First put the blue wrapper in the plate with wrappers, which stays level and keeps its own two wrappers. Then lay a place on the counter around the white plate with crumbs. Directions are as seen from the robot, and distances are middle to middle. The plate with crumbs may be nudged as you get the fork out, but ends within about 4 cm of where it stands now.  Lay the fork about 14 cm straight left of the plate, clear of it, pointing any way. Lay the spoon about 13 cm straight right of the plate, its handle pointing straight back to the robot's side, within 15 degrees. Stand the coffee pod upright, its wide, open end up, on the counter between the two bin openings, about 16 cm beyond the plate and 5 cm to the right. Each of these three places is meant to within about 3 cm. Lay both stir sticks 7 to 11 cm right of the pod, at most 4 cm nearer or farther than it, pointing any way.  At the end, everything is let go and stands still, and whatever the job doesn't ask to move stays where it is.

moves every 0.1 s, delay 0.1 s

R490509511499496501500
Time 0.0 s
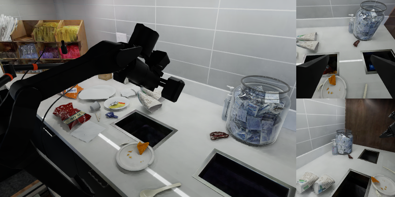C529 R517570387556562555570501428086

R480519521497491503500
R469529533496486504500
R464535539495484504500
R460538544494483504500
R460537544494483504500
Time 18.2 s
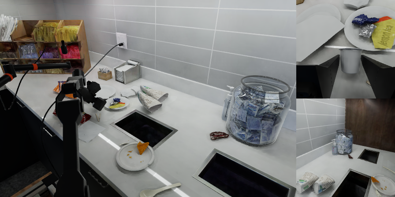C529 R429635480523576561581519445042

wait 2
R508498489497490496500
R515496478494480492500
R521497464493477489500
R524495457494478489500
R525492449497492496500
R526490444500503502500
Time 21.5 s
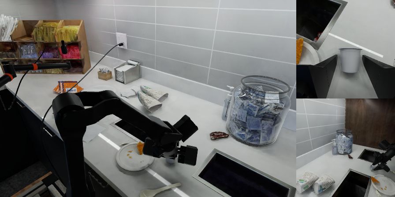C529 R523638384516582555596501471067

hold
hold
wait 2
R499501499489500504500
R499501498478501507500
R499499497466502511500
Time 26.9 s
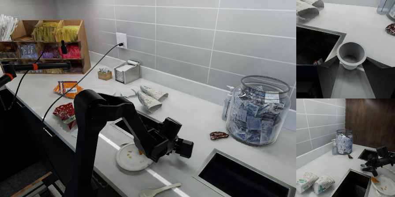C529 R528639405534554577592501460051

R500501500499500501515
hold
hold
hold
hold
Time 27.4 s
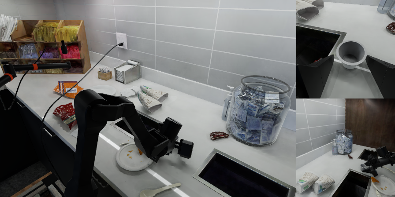C529 R527640405533555577592501460065

R498484495491500504500
R496467491481501508500
R491468478473488508495
R487478468471474506495
R485492461474463503493
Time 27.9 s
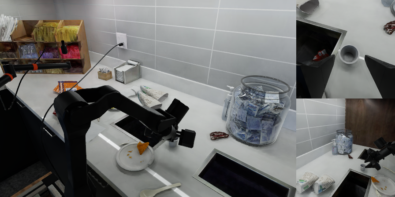C529 R525628397516579559597499475059

R485501462478459500500
R486506463481457497492
R488505463482457495500
R489505463484457494493
R490505464486456493500
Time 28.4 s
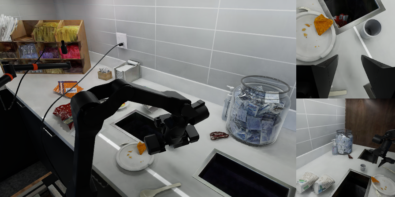C529 R518629379487595529588498548047

R491504465488455492495
R491504465490455491500
R491504465492455490492
R492504465493455490495
R492504466494456490492
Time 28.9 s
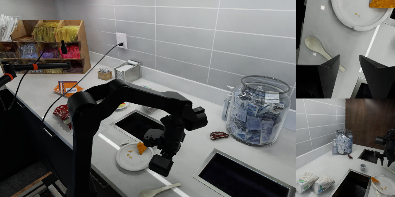C529 R514631361489599504527499596033

R493504467496456490500
R495503474498465492495
R496502480499473494500
R497501490500486497500
R499500496500496499500
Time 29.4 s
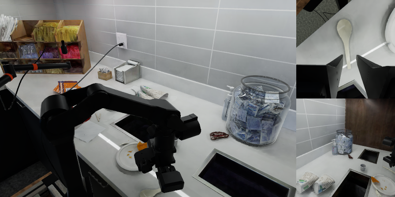C529 R512632349500600499472501596027

hold
hold
hold
hold
R499510499
R498520498
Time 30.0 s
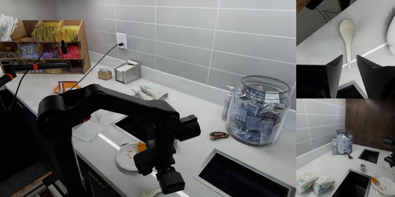C529 R512633349500600499473501596027

R499521498
R500517499
R499513500
R499510499
R500507499
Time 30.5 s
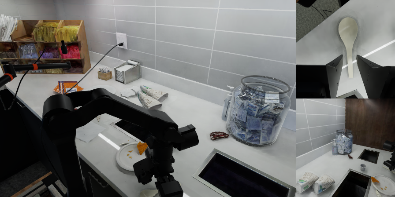C529 R512641349500600499473501596027

R500505500
R500503500500501500495
R500502499499501500495
R500501500500500501492
R500500500500500500492
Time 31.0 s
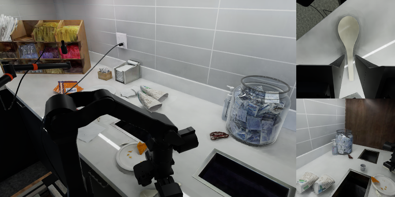C529 R512642349500600499474501596016

R500500500500500500495
R499500500500500500495
R500500500500500500495
R500500500500500500495
R500500499500500500495
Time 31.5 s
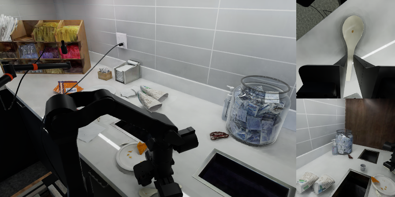C529 R512642349500600499474501596009

R500500500500500500495
R500500500500500500495
R500491500500500500506
R499482500
R500478500
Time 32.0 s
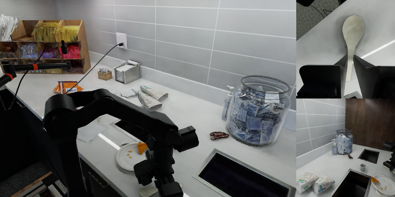C529 R512639349500600499474501596009

R500479500
R501488500
R500496500
hold
hold
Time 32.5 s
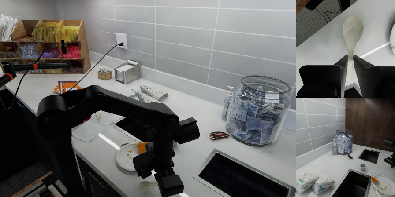C529 R512634349500600499474501596009

hold
R500500502500512500500
R500500504500524501500
R500500506501537500500
R500500507501544500500
R499501508501548501500
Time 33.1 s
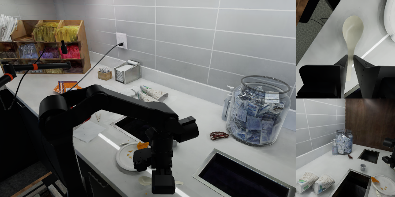C529 R511634351500600499518501598009

R500500509501549501500
R499500508500549500500
R499501508500548500500
R499501508501548501500
R500501509501548501500
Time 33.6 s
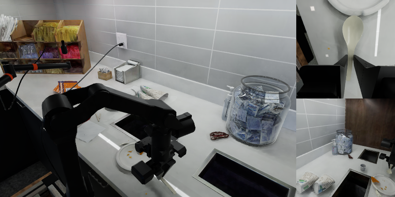C529 R511634355499600498585501552009

R500501509501549500500
R499501509501548500500
R500502508501548501500
R500503508501548501500
R500505507500545500500
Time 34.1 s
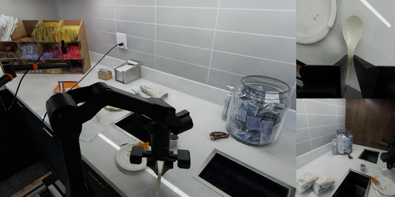C529 R511636360499600499593501464009

R500507508500541500500
R500508505500531500500
R500508504501523501500
R499509502500512501500
R500510501500508500500
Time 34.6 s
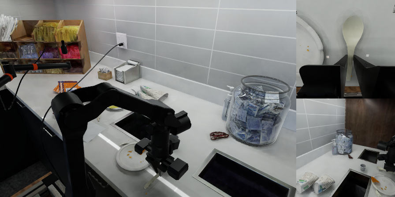C529 R511639362499600499570500429009

R500509500500503500500
R500507500
R500503500500500500519
R500501500500500500519
R500501500500500500511
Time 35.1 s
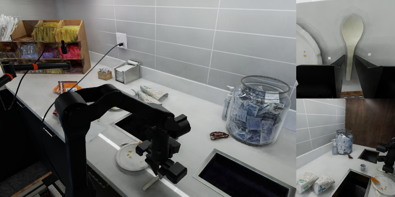C529 R511642362499600500569500427029

hold
hold
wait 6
R498484500
R498469502
R483468519501504499500
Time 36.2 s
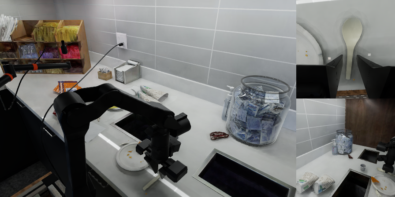C529 R509635363499600499568500427028

R467476533502508499500
R458487544502511498500
R456494547502511498500
R455500548502511498495
R456500548502511498495
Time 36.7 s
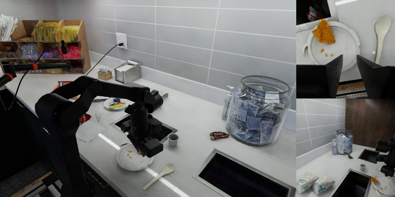C529 R490630383503600502556500417025

R457501547502511498500
R457501546502511498500
R466501536502509498500
R474501528501506499500
R488501514
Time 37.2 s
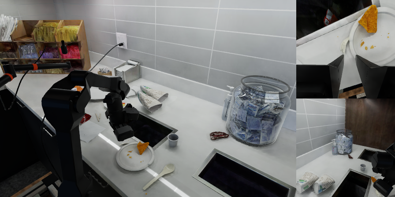C529 R472631402507600503542500409023

R496500505
hold
hold
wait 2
R502511501500503500500
R504523502500505500500
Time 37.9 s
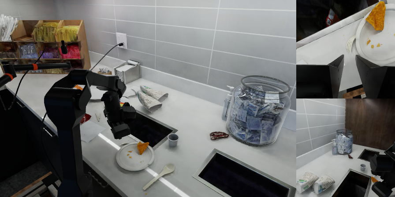C529 R471632403507600503541500409023

R504525502500505500500
R503520501500504500500
R505513502
R506508503500502500500
R506503503
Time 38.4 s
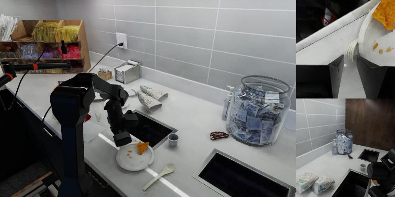C529 R473642404508600503535500406023

R504501503
R502501501500500500495
R501501500500500500495
R500500500500500500492
R500500500500500500495
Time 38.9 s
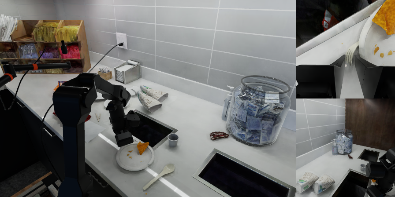C529 R474642405508600503535500406013

R500500500500500500495
R500500500500500500495
R500500500500500500495
R500500500500500500495
R500500500500500500495
